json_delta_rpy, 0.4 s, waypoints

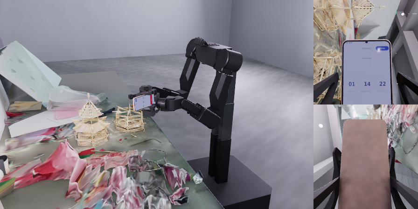R 468 100 212, 19 98 3, -2 4 -100, 79. L 508 134 214, 80 -60 -5, 2 -5 100, 97. Camera 997 1682 791, -33 -88 -34, -94 35 0

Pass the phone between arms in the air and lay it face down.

{"right": {"position": {"x": 0.2, "y": 0.0, "z": -0.1}, "rotation": {"roll": 0.0, "pitch": -0.1, "yaw": 0.0}, "grip": 0.64}, "left": {"position": {"x": -4.7, "y": 10.8, "z": -0.9}, "rotation": {"roll": 0.1, "pitch": 0.1, "yaw": 0.0}, "grip": 1.00}}
